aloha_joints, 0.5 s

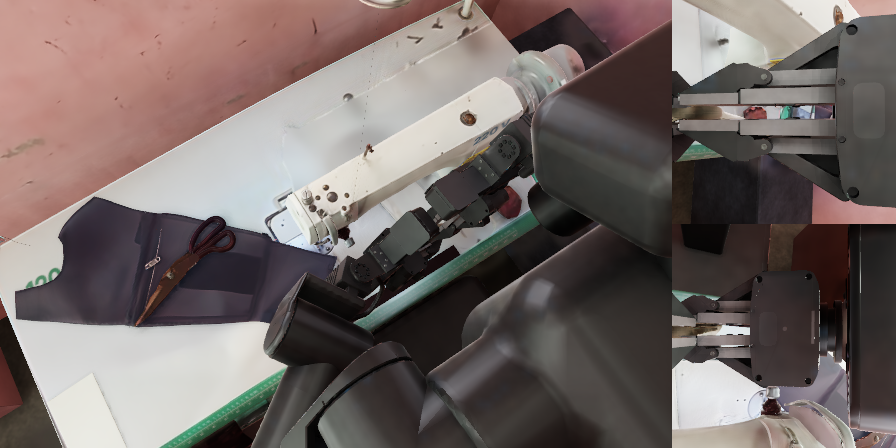R joints -11 -32 68 -147 63 79 92, 188 -10 204, -3 47 -88, 100 7 0, 9. L joints 17 47 -38 -138 2 30 -35, 185 -3 168, 6 -83 -55, -100 -7 0, 11. Camera 83 240 939, 25 -15 -96, -53 -85 0
[0.291, 0.828, -0.656, -2.413, 0.028, 0.518, -0.619, 0.10, -0.192, -0.565, 1.186, -2.563, 1.095, 1.381, 1.605, 0.08]

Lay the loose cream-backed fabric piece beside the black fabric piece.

[0.293, 0.829, -0.656, -2.414, 0.028, 0.517, -0.620, 0.00, -0.192, -0.565, 1.185, -2.563, 1.093, 1.381, 1.604, 0.24]
